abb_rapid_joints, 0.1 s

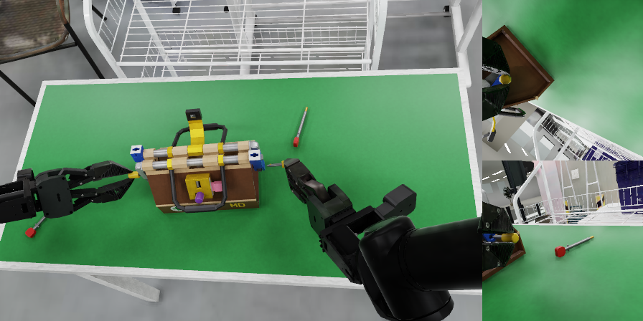R joints -101 -40 158 -115 158 -16 47, 494 -126 123, 74 56 -37, -39 -9 -92, 10. L joints -49 69 -89 -83 -173 38 7, 466 193 124, 44 -80 -41, 71 3 70, 13. Camera 157 -198 915, 40 19 -90, 10 -98 -16
T_ROB_R: MoveAbsJ [-100.8,-40.5,157.9,-115.0,157.5,-15.8,46.7], vmax, fine, tool0;
T_ROB_R: g_MoveTo 9.6;
T_ROB_L: MoveAbsJ [-49.5,68.7,-88.9,-83.3,-172.6,38.2,6.6], vmax, fine, tool0;
T_ROB_L: g_MoveTo 12.6;

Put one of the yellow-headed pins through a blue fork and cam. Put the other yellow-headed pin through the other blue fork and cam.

T_ROB_R: MoveAbsJ [-100.7,-40.3,157.7,-115.2,157.4,-16.1,46.8], vmax, fine, tool0;
T_ROB_R: g_MoveTo 0.0;
T_ROB_L: g_MoveTo 0.0;
